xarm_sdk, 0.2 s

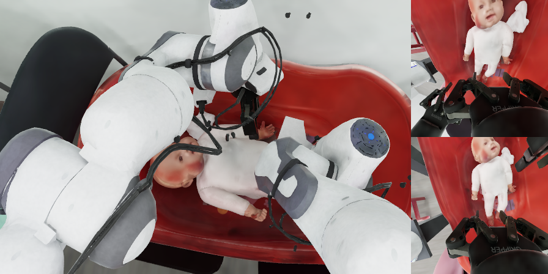R 397 -204 238, 4 19 -98, 96 -27 -1, 61. L 526 -108 234, -31 -23 -92, 95 -2 -31, 77. Camera 69 -38 1352, 35 3 -94, 9 -100 0
right.set_servo_cartesian([397.0, -203.6, 237.5, -179.4, -11.2, 74.2])
right.set_gripper_position(591)
left.set_servo_cartesian([526.0, -108.0, 234.5, -161.3, 12.9, 93.1])
left.set_gripper_position(736)

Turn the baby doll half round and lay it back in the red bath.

right.set_servo_cartesian([395.0, -203.9, 238.7, -179.6, -11.1, 73.9])
right.set_gripper_position(592)
left.set_servo_cartesian([519.8, -101.9, 236.5, -161.1, 13.0, 92.7])
left.set_gripper_position(734)
